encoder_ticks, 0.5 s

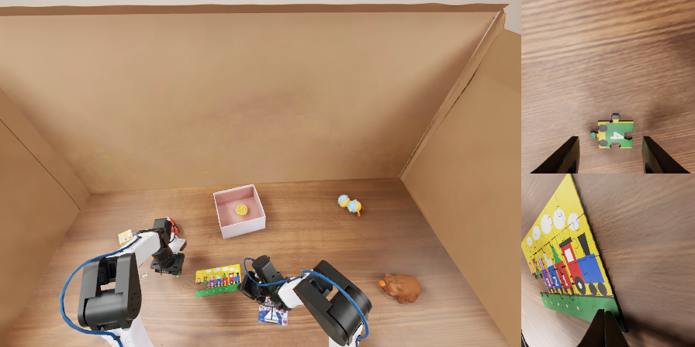R joints 38 105 33 24 -23 69, 258 32 14, 26 68 -68, -27 -63 -73, 2. L joints 6 110 67 -47 0 17, 327 280 24, -1 0 -100, -19 -98 0, 40. Camera -47 -32 909, 70 -3 -72, -6 -100 -1
2483,3240,2423,2326,1792,2832,2,2111,3300,2809,1512,2043,2237,40

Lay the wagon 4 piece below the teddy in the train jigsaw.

2486,3240,2421,2320,1803,2836,3,2111,3309,2795,1531,2040,2236,41
